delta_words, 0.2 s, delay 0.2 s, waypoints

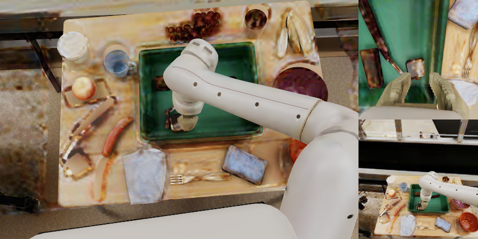R 23 1150 388, 0 100 0, 8 0 -100, 43. Camera 1250, 0 95 31, 100 0 0

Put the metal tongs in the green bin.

R right 8 up 1 near 34 ccw 2 close 1
